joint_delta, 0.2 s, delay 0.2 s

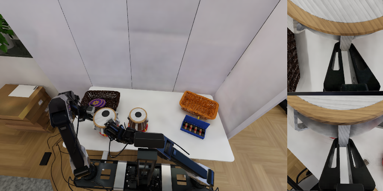R joints 73 147 -121 23 -19 21, 239 219 117, 52 49 -70, 69 -73 0, 12. L joints 25 126 -88 66 -27 118, 311 386 121, 1 -50 -87, -100 2 -3, 12. Camera -130 13 928, 65 2 -76, 6 -100 2

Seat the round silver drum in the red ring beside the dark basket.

R500498503503499501522 L501504501503499501522
